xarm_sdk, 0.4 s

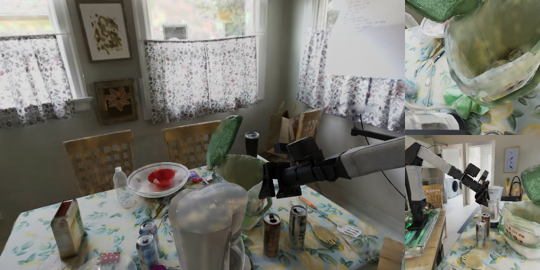R 440 -65 237, 81 -16 -57, -38 -87 -30, 74. Camera 154 550 705, 63 -69 -35, -75 -66 -6
arm.set_servo_cartesian([439.6, -65.3, 237.1, -151.8, -49.8, -46.1])
arm.set_gripper_position(847)

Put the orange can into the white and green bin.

arm.set_servo_cartesian([406.8, -58.1, 207.4, -168.2, -52.2, -30.5])
arm.set_gripper_position(846)
